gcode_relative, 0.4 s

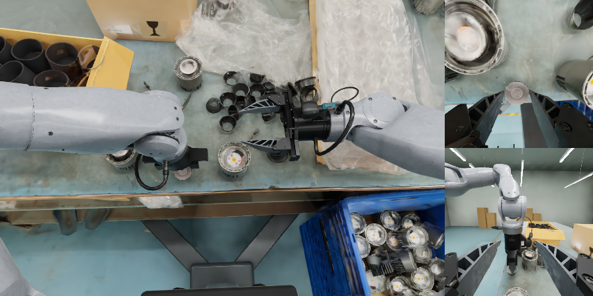R 352 -56 235, 0 100 0, 100 0 0, 60. L 325 90 49, 0 -3 -100, 0 -100 3, 44. Camera 101 -1 777, 36 -1 -93, -4 -100 0

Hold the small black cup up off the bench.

T1 G91 G1 X0.0 Y0.0 Z0.0 A0.0 B0.0 C0.0 S60.1
T2 G91 G1 X-0.3 Y-0.5 Z-8.5 A1.3 B-0.3 C0.0 S0.0
